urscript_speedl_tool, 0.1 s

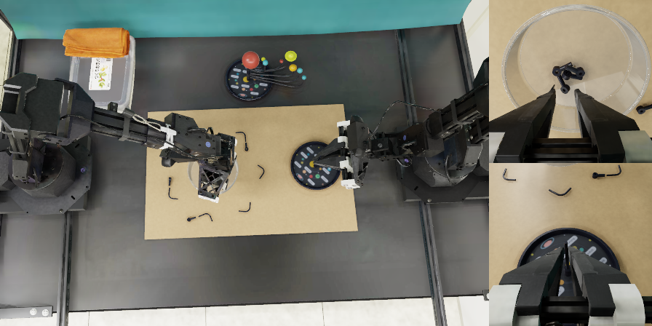R 163 1012 314, -86 51 -1, 0 1 100, 1. L -71 1038 281, 0 100 -1, 29 0 96, 17. Camera 1066, -1 96 29, 100 1 0

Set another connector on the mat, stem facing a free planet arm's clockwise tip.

speedl(in_tool([0.000, 0.000, 0.000, 0.00, 0.00, 0.00]), a=5) # right
rq_move(255) # right
speedl(in_tool([0.001, 0.000, 0.020, 0.00, 0.00, 0.00]), a=5) # left
rq_move(183) # left
